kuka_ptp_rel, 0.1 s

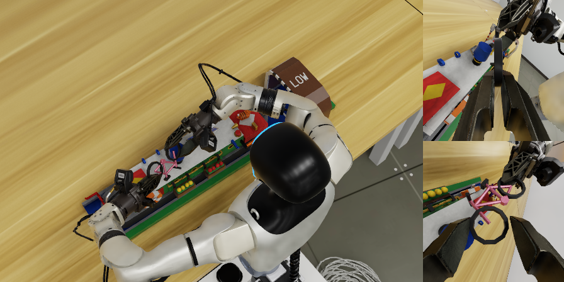R joints -50 -29 43 20 -14 -43 47, 291 59 202, 3 86 -51, 28 48 83, 49. L joints -50 83 -87 6 -96 1 -61, 262 134 199, 22 -94 -27, -76 -34 55, 6. Camera -308 417 1554, 37 -29 -88, -62 -79 0

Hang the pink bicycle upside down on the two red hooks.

R: PTP_REL {A1 0.03, A2 -0.02, A3 0.01, A4 -0.18, A5 -0.01, A6 0.17, A7 0.01}
R: GRIP(57.0)
L: PTP_REL {A1 -0.04, A2 -0.02, A3 0.02, A4 0.11, A5 -0.03, A6 0.04, A7 -0.05}
L: GRIP(0.0)
